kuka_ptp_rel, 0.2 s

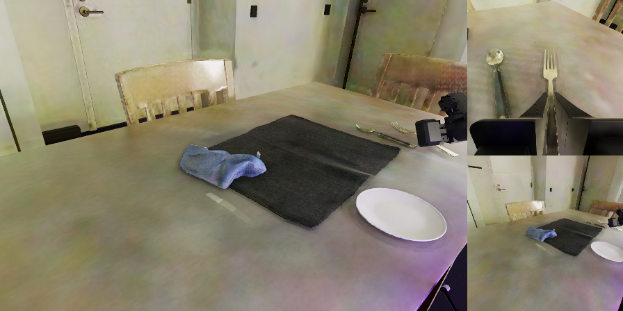R joints -45 131 66 29 -19 -12, 419 -344 18, 77 -32 -55, -39 -92 -2, 6. Camera 194 512 331, 66 -58 -47, -64 -77 3

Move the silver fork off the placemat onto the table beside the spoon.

PTP_REL {A1 -0.19, A2 0.54, A3 -0.27, A4 0.84, A5 -0.15, A6 -0.11}
GRIP(0.0)
